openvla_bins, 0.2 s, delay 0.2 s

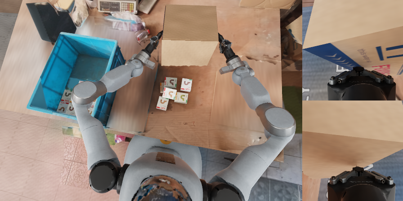R 401 -402 916, -36 -91 22, -8 -20 -98, 0. L 72 -433 952, 57 -81 13, 7 20 98, 0. Camera 1059, -7 -27 -96

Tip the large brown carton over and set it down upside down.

131 128 127 128 128 129 0 125 128 129 128 126 126 0
